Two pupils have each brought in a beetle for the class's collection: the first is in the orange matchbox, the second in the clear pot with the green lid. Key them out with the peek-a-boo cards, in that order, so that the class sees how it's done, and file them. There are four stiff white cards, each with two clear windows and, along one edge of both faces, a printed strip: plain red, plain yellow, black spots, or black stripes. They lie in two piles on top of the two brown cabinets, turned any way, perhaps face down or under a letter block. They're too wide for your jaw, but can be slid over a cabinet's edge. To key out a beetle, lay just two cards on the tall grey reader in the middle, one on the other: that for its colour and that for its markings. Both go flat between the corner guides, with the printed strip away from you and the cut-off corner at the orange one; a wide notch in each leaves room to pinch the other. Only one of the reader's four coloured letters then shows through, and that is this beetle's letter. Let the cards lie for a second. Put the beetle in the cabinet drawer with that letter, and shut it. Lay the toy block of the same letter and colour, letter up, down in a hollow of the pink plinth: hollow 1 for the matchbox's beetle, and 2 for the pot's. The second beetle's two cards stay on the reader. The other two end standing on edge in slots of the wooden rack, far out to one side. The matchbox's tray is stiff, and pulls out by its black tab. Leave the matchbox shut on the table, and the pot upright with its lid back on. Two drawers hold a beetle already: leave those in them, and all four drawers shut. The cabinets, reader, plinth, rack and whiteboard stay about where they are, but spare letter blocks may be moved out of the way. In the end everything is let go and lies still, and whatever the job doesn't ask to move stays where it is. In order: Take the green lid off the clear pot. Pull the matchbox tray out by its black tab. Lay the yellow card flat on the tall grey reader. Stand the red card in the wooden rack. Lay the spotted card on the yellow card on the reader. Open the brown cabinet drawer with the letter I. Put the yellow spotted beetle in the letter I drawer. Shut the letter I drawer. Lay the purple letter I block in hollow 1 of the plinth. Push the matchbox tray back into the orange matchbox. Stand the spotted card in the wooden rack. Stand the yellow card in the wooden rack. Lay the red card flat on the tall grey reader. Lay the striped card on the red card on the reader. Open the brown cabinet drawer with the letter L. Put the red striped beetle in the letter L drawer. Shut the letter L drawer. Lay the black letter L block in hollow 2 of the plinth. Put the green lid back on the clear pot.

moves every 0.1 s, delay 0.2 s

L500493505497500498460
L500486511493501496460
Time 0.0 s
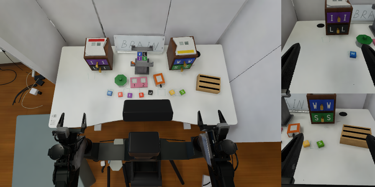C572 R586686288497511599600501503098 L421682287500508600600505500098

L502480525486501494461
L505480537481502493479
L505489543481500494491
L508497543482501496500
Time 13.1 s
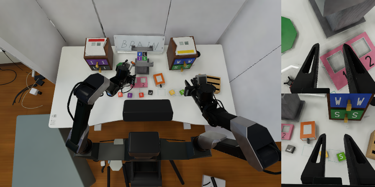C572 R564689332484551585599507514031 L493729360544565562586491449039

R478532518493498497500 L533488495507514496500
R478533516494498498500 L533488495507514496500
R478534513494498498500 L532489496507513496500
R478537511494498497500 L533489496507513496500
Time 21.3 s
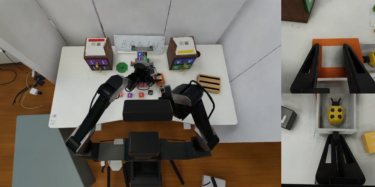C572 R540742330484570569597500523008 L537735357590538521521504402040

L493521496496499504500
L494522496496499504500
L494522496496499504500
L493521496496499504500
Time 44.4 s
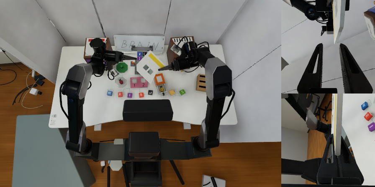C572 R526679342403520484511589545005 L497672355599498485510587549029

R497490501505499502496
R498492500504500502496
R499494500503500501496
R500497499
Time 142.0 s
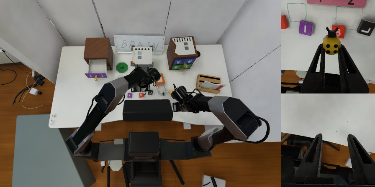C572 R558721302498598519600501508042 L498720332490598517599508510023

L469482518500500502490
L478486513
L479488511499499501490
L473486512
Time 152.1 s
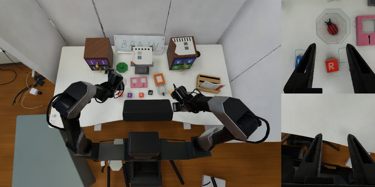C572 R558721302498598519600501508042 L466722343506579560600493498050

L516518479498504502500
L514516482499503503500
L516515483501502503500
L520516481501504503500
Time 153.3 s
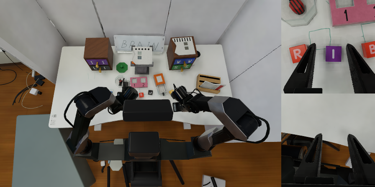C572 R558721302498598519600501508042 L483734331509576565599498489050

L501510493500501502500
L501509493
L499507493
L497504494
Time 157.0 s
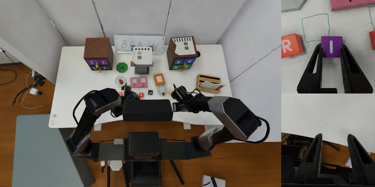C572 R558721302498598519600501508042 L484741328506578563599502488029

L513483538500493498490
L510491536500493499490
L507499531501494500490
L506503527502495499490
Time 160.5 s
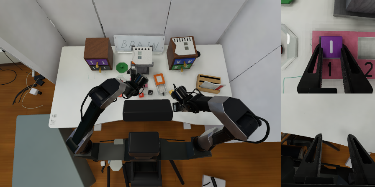C572 R558721302498598519600501508042 L492740354497576565600499505029

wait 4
R500500500500500500485 L500501499499500500518
R500500500500500500484 L499501499499500500518
R500500500500500500492 L499501499500500500515
hold
hold
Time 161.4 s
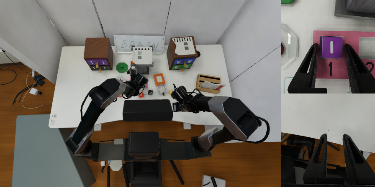C572 R558721302498598519600501508027 L492740354497575566600500505044

hold
hold
R495506508504498500500 L501490500
R489512516508496501500 L502479501
R485517521510496501500 L515473504503504497500
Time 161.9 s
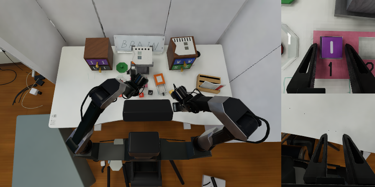C572 R558721303497597522600501508027 L491740354496576565600501505046

R483520523511495501500 L529469508507509493500
R487517517508496500500 L529473507507509493500
R487517517510496500500 L531481507505512493500
R483518522514495501500 L537487508505516493500
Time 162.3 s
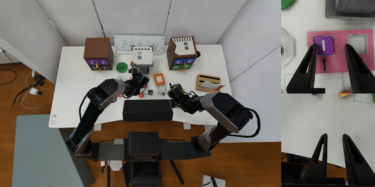C572 R552726313493593537599502513027 L497734354504575566600499496046

R483518521515495501500 L538489508506517493500
R485517518514496500500 L535493507505518493500
R486514515514497501500 L531495507505518494500
R487511513515497501500 L529494509506517494500
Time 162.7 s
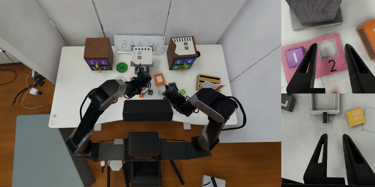C572 R545730322488583555598502519027 L509732355524571566596492474046

R493516507511497500500 L527494508506517495500
R496522502506498499500 L524494509507517495500
R500519498 L521494509507516495500
R501512496 L519495509508516495500
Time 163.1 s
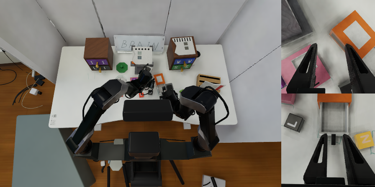C572 R540732329483569571598501522027 L521731355545566560585489448046

R501504497 L518494508508516495500
L516495507508516495500
L514494507510516494500
L512494508510515494500
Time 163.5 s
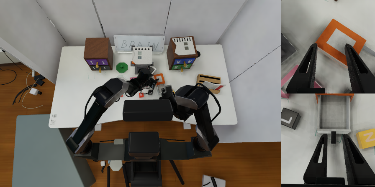C572 R541736328484569570598500522027 L529731356563558551568490427046

L509495507510515495500
L509494506511515495500
L505497507508509496500
L502501507505503497500
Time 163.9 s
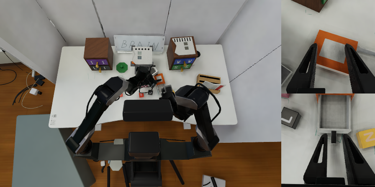C572 R541736328484569571597499522027 L534731356579547538544498410046

L502501505504502498500
L502501504504503498500
L502499505504502498500
L501496506503500498500
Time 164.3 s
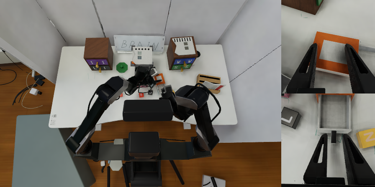C572 R541736328484569571597499522027 L534734356582545535539500408046

L502494505
L502491505
L501491505
L502491505
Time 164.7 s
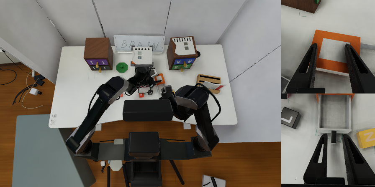C572 R541736328484569571597499522027 L534735356582544535539500408046

L501491505
L501492504
L501495503
L501497502
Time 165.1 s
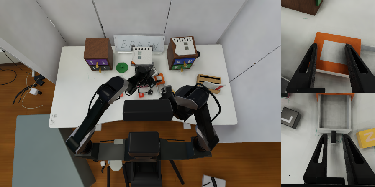C572 R541736328484569571597499522027 L535735357583543536539501408046

L500498501
hold
hold
hold
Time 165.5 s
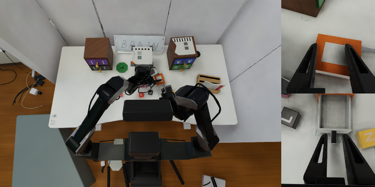C572 R541736328484569571597499522027 L535734358583543536539502408046

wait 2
R500502501500501501500 L499506500499500500500
R500505502 L499511501
R500507502499501501500 L499515501
R501508501 L499518499
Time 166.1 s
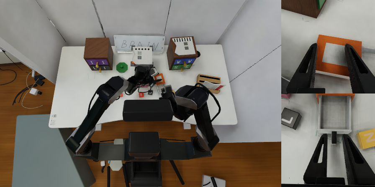C572 R540736328484569571597500522027 L535734358583542536539502408046

R501509500499501500500 L500518499
R501510499 L499521498
R501511499 L498524497497501503500
R501512499 L496527496496500503500
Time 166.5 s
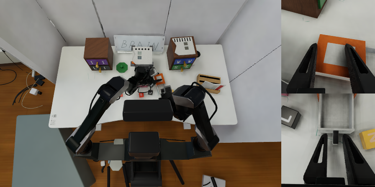C572 R540739328484569571597500522027 L535735359584539537539503408046

R500508503 L495526495496500504500
R500504506 L494526494495499505500
R497500514 L494526494495499505500
R496499519 L494526494495499505500
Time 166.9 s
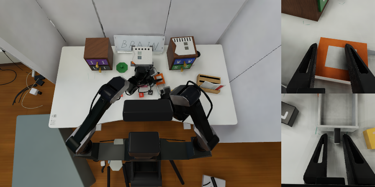C572 R540742328484569570598500522027 L536735360586537536538503407046

R496497521 L494526494495499505500
R495495524 L494526493495500505500
R495495525 L495526492495500505500
R495495524 L495526492495500505500
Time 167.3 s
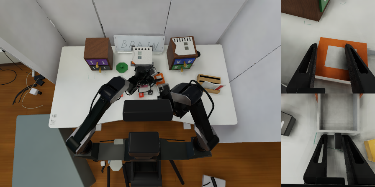C572 R539744333485571568597499523027 L536735360585537537538504408046

R496495517 L495526492495500505500
R497495515 L495526491495500505500
R497496516 L495526492495500505500
R497496516 L495526491495500505500
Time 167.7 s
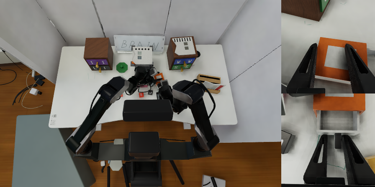C572 R538744339485571568597499522027 L536735360585537537539504408046

R497496514 L495526491494500505500
R497496513 L495526491494500505500
R497496514 L495526491495500505500
R497496514 L495526491495500505500
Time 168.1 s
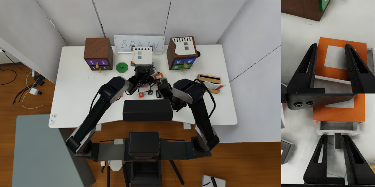C572 R537744342485571569597499522027 L536735360585537537539504408046

R498496512 L495526491494500505500
R499496509 L495526491494500505500
R499496507 L495526491495500505500
R499496506 L495525491495500504500
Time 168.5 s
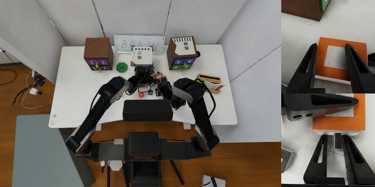C572 R536744345485571569598499522027 L536735360585537537539504408046

R499496506 L495525491495500504500
R499496506 L495525491494500505500
R499497505 L495525491494500505500
R500497504 L495525491494501505500
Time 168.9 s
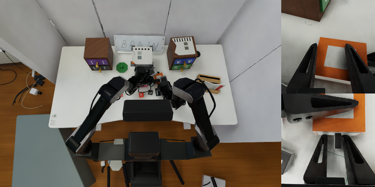C572 R536743345485571569598499522027 L536735360585536538539504408046

R500497503 L495525491494501505500
R500498502 L496525491494501505500
R500498502 L496525490495501505500
R500498501 L496525490495500504500
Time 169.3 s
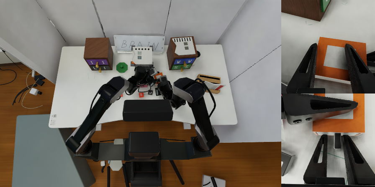C572 R536743346484571569598500522027 L536735361585537538539504408046

R500499501 L495525490495500504500
L495525491494500505500
L495525491494500505500
L495525490494501505500
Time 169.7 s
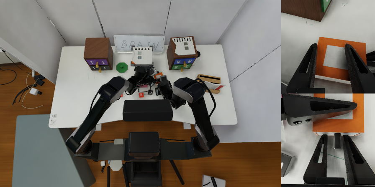C572 R536743346484570569598500522027 L536735361585536538539505408046

L495516490494500505478
L495506489494500505478
R500501498 L495491490496500505488
R501503497 L496477493499500504500
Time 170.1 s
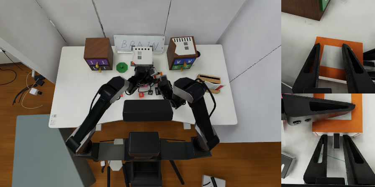C572 R536742347484569571598501522027 L536735359584539536538503408026

R501504496 L499473496502501501500
R501495493 L498467496511502501500
R501485489 L496465492519502502500
R499475498503495497500 L492465489520502503500
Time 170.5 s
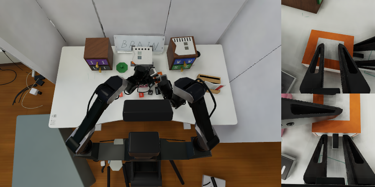C572 R536741347484569571598500521027 L532732357581545537538508408025

R498471507507490496500 L490466489520503503500
R497478513509487495500 L485466493520503503500
R497485517510486494500 L481467495520502504500
R499489517510487493500 L477467497520501504500
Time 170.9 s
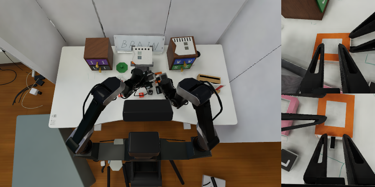C572 R535731349479564574594492533027 L527724352580540545532535412025

R498491516510488493500 L474467499521502503500
R497491515510488493500 L469468504520501503500
R497492515510488493500 L467470505519501504500
R499496509505493496500 L479476504513501501500
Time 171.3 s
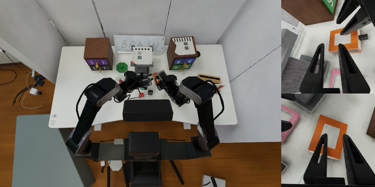C572 R534726355472555579586477546027 L519717351578535552525558422025

R499498508505494497500 L479478506512500501500
R497495509507491494500 L473478508515501503500
R498496508506493495500 L473481508512501502500
R498495508506493496500 L471478510513500501500
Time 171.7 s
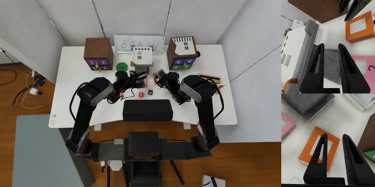C572 R533723360466549581577465553027 L509711352577529556520573435025

R497495509507492494500 L469478511515501502500
R498496509507493495500 L469480511514500502500
R497495508508492495500 L469480513515500503500
R497495509509491493500 L468479514517501504500
